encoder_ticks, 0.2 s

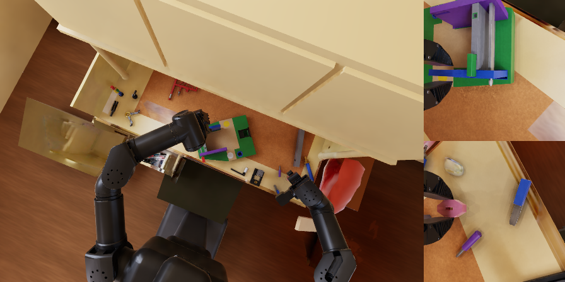R joints 59 -137 -26 -85 12 -20 36, 522 -369 27, 24 -12 -96, 45 89 0, 26. L joints -109 23 -107 -68 -103 -67 31, 577 129 135, 15 -22 -96, 81 59 -1, 23. Camera 413 46 1126, 11 4 -99, 38 -93 0
2715,484,1757,1083,2189,1822,2462,26,813,2306,834,1276,872,1291,2395,23

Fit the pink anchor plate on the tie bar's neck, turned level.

2692,493,1759,1073,2184,1811,2474,0,813,2306,834,1276,872,1291,2395,23
